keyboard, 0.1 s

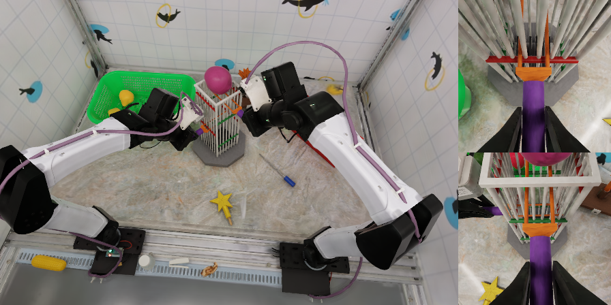R 62 546 443, -43 74 52, 77 0 64, 18. L -96 669 471, 50 76 42, 64 0 -77, 18. Camera 829, 2 85 52, 100 -2 0

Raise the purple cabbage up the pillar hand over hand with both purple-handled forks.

R> x18 L> x18
